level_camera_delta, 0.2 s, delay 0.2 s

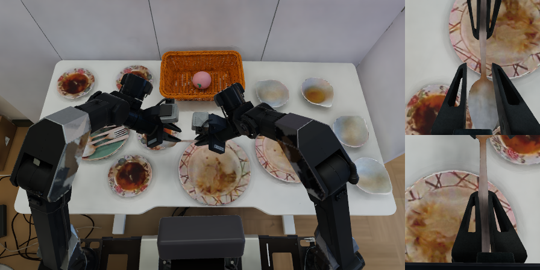R -10 734 326, -70 71 0, 0 1 100, 11. L -72 702 332, 71 70 1, 0 1 -100, 27. Camera 856, 0 90 43, 100 0 0

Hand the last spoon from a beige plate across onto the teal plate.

R501499502500500500489 L500500498499500501501
